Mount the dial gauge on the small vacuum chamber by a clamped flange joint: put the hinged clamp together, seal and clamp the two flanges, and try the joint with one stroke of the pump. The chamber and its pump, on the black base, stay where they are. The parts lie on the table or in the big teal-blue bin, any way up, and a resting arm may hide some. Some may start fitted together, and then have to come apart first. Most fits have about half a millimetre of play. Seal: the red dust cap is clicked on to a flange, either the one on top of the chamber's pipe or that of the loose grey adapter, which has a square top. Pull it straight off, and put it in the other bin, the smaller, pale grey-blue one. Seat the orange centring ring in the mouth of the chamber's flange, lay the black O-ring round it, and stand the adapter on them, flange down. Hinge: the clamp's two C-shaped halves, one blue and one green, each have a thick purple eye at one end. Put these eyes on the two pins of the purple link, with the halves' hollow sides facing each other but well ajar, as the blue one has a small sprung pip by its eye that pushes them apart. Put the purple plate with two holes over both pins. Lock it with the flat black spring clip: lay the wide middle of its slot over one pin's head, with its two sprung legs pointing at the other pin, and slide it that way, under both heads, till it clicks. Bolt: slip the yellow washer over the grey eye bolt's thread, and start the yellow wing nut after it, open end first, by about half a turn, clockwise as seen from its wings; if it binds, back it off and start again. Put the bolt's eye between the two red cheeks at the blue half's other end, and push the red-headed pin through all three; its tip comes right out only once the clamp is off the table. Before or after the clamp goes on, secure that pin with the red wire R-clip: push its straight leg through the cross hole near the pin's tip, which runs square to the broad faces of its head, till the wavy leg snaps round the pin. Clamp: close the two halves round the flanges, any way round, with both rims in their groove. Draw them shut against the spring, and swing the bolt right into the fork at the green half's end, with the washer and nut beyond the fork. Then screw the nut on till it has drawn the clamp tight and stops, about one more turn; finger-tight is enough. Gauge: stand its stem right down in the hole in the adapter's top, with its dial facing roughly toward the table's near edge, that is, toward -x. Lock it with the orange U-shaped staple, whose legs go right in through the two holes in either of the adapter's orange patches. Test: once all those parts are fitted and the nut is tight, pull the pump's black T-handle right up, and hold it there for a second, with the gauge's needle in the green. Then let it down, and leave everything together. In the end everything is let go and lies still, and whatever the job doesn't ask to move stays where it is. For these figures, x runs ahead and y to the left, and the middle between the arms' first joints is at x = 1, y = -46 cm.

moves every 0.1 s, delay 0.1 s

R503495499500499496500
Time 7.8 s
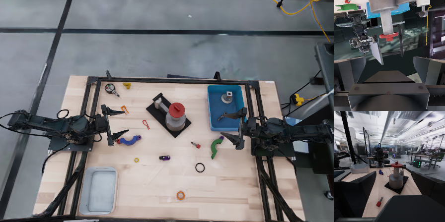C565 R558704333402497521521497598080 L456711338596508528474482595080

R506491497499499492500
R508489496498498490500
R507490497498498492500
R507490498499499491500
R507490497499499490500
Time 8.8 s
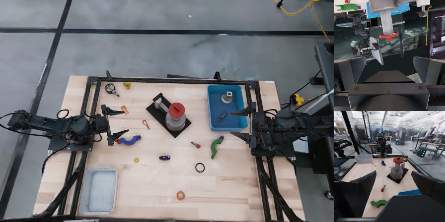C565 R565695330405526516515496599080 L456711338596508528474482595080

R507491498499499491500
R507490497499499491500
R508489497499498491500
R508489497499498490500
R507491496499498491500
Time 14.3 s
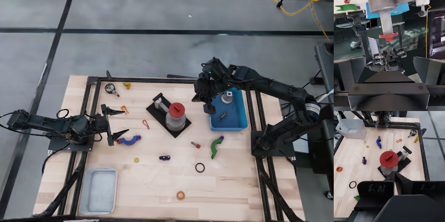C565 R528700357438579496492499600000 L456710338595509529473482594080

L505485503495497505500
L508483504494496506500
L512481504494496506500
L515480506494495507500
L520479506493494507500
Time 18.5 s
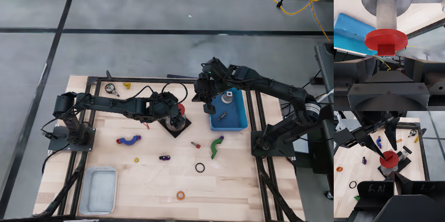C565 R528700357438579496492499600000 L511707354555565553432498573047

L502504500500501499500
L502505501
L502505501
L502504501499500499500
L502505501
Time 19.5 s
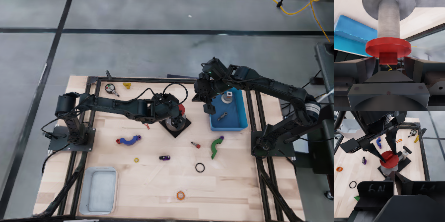C565 R528700357438579496492499600000 L513711355556565552433499574047

hold
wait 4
L500500499500501500460
L500500500500500500460
L500500500500500500466
L499501501500500500471
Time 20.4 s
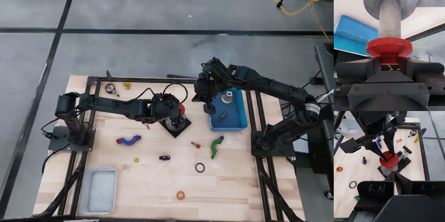C565 R528700357438579496492499600000 L513711354556565551433499574030

L499501501500500500471
L500500500500500500471
L499494500
L499489500
L500485500
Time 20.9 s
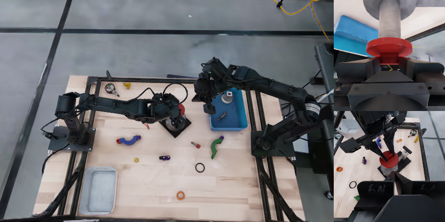C565 R528700357438579496492499600000 L513710354556565551433499574030

L499486500
L499487500
L500487500
L500484500
L499484500
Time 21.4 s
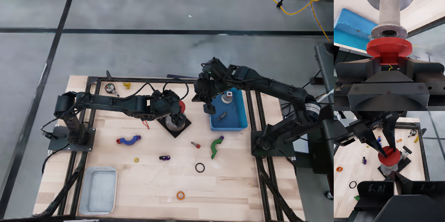C565 R528700357438579496492499600000 L513702355556565551433500574030

L499484500
L499485500
L499485500
L500490500
L500494501
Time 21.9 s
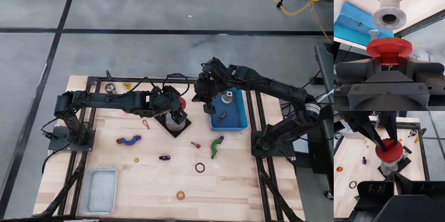C565 R528700357438579496492499600000 L513695355557565551433500574030

L500499501
hold
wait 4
L499501493499503501490
L496506472499510504490
L491513444500520508490
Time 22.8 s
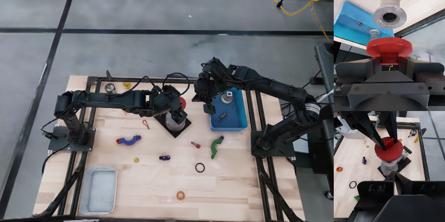C565 R528700357438579496492499600000 L512696351558566548437499578030

L482519420500530512490
L468524405501538514490
L452528396502544516490
L435532395502548516490
L420533403503550516490
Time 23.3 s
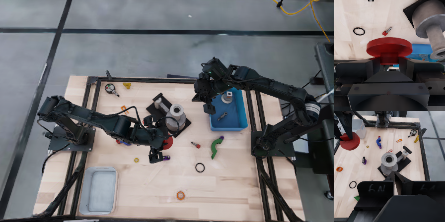C565 R528700357438579496492499600000 L492708304558581508501490599030

L409533416503551515490
L403532432504550514490
L404529451503546513490
L411526468503541511490
L425521482502535509490
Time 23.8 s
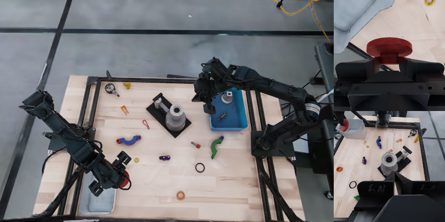C565 R528700357438579496492499600000 L445722273527593474576496565030

L444516491502526506490
L466509496501515504490
L487503499500506502490
L497500500
hold
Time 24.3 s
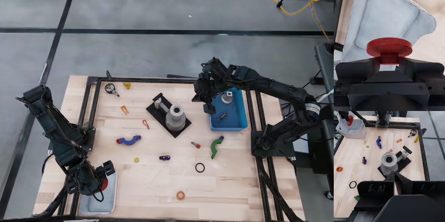C565 R528700357438579496492499600000 L430726271514594470589501545030

hold
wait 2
L500506500
L500512500
L500515500
L500515500
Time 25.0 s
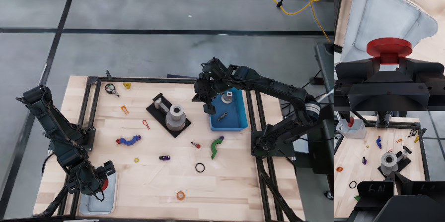C565 R528700357438579496492499600000 L430730271514594470590501545030

L500512499
L500512499500499500490
L500513500
L500512500
L500510500
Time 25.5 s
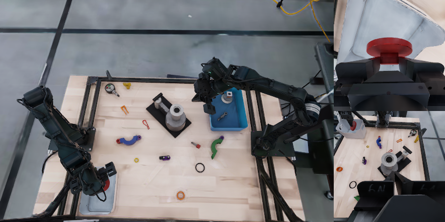C565 R528700357438579496492499600000 L430736271514594470589501545030

L500510500
L500509500
L500507500
L500506500
L500506500
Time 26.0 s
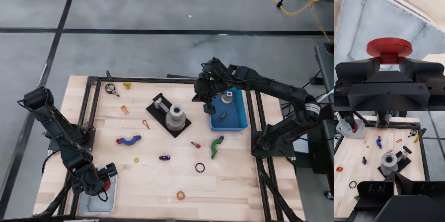C565 R528700357438579496492499600000 L429740271514594470589501545030

L500506500
L500506500
L500505500
L500505501
L500505500
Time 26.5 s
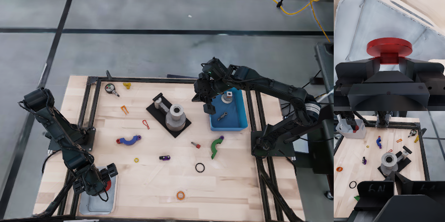C565 R528700357438579496492499600000 L429743271514594470589501545030

L500505500
L500505500
L500505500
L500505500
L500504499
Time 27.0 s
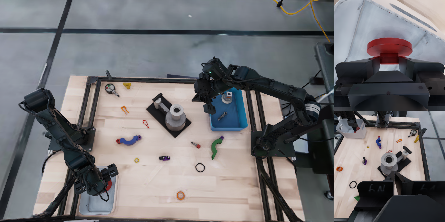C565 R528700357438579496492499600000 L429745272514594470589501545030

L500505500500499500490
L500504500
L500502500
hold
hold
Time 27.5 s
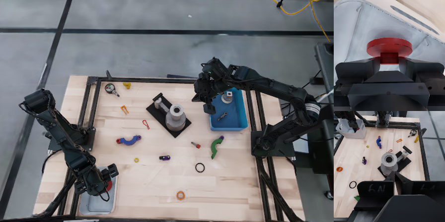C565 R528700357438579496492499600000 L429747271515594470589501546030

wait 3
R500501501500500500540 L500501500500500500514
R500500500500500500540 L500501500500500500509
R500500500500500500540 L500500500500500500507
R500499500500500500520
R500500501500500500507
R500499500
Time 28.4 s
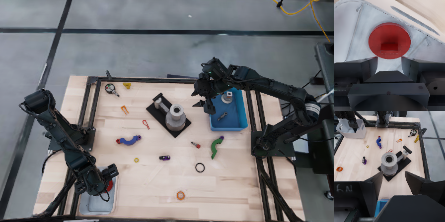C565 R529700357438579495492499600050 L429747271515594470589501546038

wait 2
L500494500
L500488500
L500485500
L500488501
L500489500
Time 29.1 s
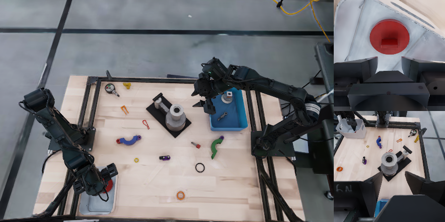C565 R529700357438579495492499600050 L429742272515594470589501546038

L500490500
L500492500
L500493500
L500492500
L500492500
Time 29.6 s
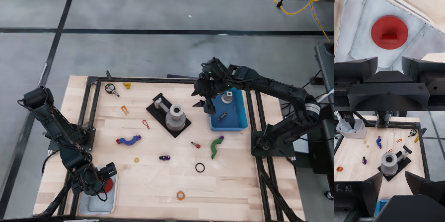C565 R529700357438579495492499600050 L429738271515594470589501546038

L500493500
L500494500
L500495500
L500495500
L500495500
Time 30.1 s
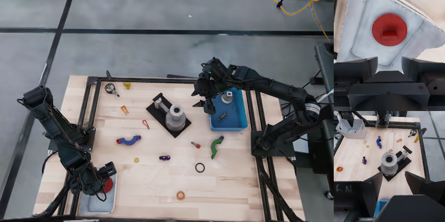C565 R529700357438579495492499600050 L429735272515594470589501546038

L500495500
L500494499
L500494499
L500495500
L500495500
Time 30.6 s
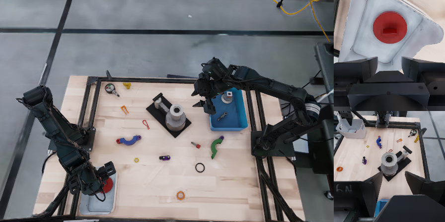C565 R529700357438579495492499600050 L429733271515594470589501546038

L500495500
L500495500
L501497500
hold
hold
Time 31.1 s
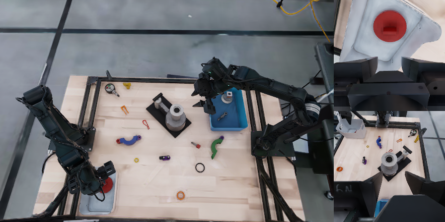C565 R529700357438579495492499600050 L429731272515594470589501546038

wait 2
R497501496500498500500
R489507486501492498500
R478513471503484496500
R470521455504477494500
R467527440505472493500
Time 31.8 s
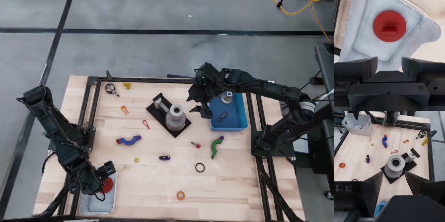C565 R521705347444582486472497596050 L430731272515594470589501546038

R467534427506467493500
R471539414507463493500
R479543405508461493500
R490547401508461493500
R501548402507461494500
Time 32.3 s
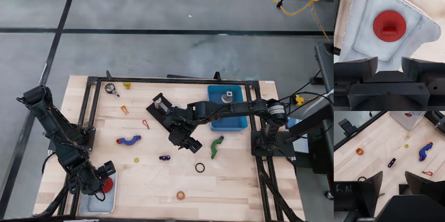C565 R508725303471590468420495560050 L430731272515594470589501546038

R511547407507463495500
R517543418506467496500
R521537432505473497500
R519528450504479498500
R512518471502488499500
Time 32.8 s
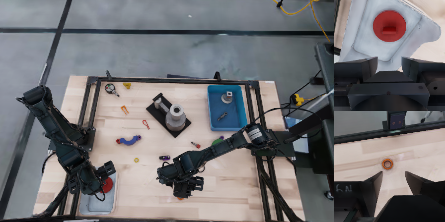C565 R516745265496594467400499509050 L430731272515594470589501546038

R505507489501495500500
R501502499
hold
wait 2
R500503501
R500507501
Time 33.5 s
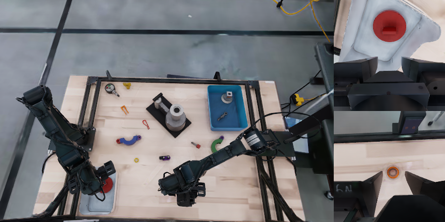C565 R517747262497594467400499505050 L430731272515594470589501546038

R500508500
R499507500
R500507500
R500506500
R500506501
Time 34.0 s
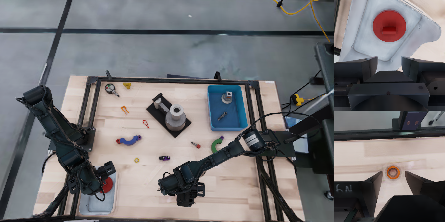C565 R517750263497594467400499505050 L430731272515594470589501546038

R499506501500501499500
R500505500
R500504499
R500505499
R500506500
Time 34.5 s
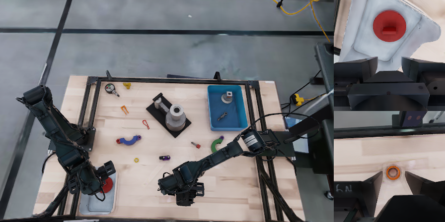C565 R517752263497594467400499505050 L430731272515594470589501546038

R500506500
R500505500
R500505500
R500504500
R500503500
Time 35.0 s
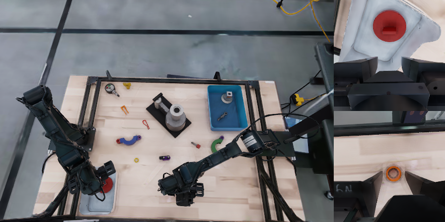C565 R517755263497594467400499505050 L430731272515594470589501546038

hold
hold
hold
hold
R500500500500500500460
R500500500500500500460
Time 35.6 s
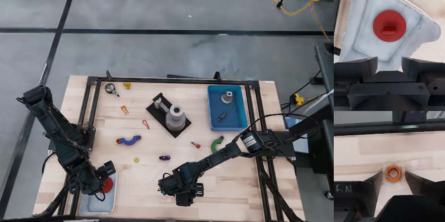C565 R517755263497594467400499505037 L430731272515594470589501546038

R500500500500500500463
R500500500500500500466
R500500500500500500466
R500500500500500500466
R500494500
R500488500
